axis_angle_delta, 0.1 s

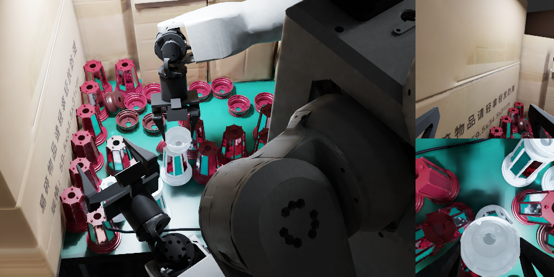R 468 30 139, -37 20 -91, 50 87 -1, 57. L 359 245 344, 98 1 20, 0 -100 3, 89. Camera -196 434 1109, 50 -37 -79, -59 -81 0

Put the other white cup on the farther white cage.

right position: 0.2 0.7 0.1; rotation: 0.60 -0.78 -0.17 0.6; gripper: 4.6
left position: 0.0 0.0 0.0; rotation: -0.55 0.81 0.21 0.1
